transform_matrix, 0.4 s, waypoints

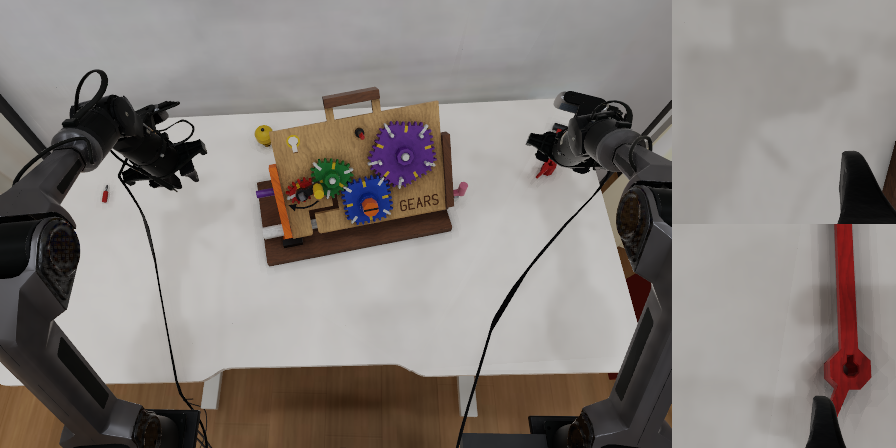R 513 -389 82, 38 -16 -91, -39 -92 0, 42. L 432 318 161, 14 -11 -98, 34 -93 15, 28. Camera 14 -10 873, 41 6 -91, 2 -100 -6
right matrix: 0.840 -0.390 0.378 0.513 -0.358 -0.921 -0.155 -0.389 0.409 -0.005 -0.913 0.082; gripper: 0.042
left matrix: 0.930 0.338 0.144 0.432 0.354 -0.929 -0.108 0.318 0.098 0.152 -0.984 0.161; gripper: 0.028

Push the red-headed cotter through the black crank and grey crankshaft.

right matrix: 0.839 -0.390 0.378 0.513 -0.358 -0.921 -0.155 -0.389 0.409 -0.005 -0.913 0.082
left matrix: 0.969 0.198 0.148 0.459 0.204 -0.979 -0.027 0.481 0.139 0.057 -0.989 0.103
